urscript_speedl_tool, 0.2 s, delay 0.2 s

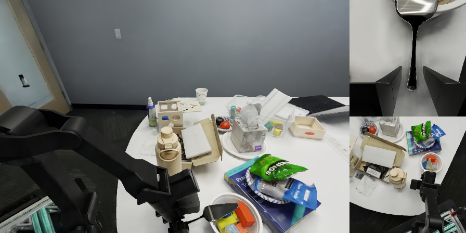R 5 541 246, 36 93 5, 15 -1 -99, 36. Camera 573, -2 52 85, 100 4 0

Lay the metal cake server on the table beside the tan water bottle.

speedl(in_tool([0.000, 0.000, 0.002, -0.01, 0.01, 0.01]), a=5)
rq_move(255)
